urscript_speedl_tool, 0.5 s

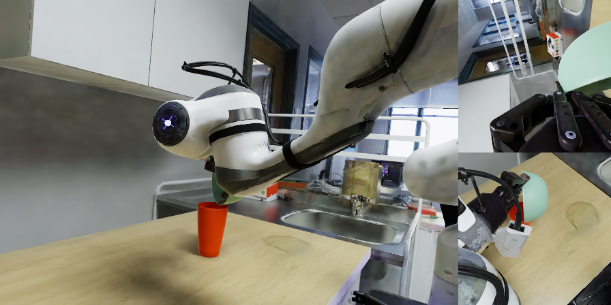R -4 30 800, 26 14 96, -26 96 -7, 7. Camera 307, 0 4 100, 100 -8 0

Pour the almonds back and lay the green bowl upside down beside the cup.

speedl(in_tool([-0.012, 0.006, -0.010, 0.07, 0.00, -0.10]), a=5)
rq_move(255)
